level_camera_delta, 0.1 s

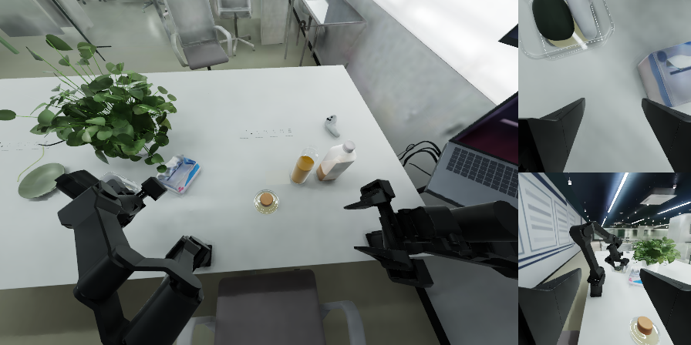R 187 310 44, -99 -10 0, 0 0 100, 70. L -392 507 146, -28 91 31, 67 -5 74, 69. Camera 603, 0 88 47, 100 0 0

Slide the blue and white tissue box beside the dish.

R497503500500500498500 L510502526504515505501
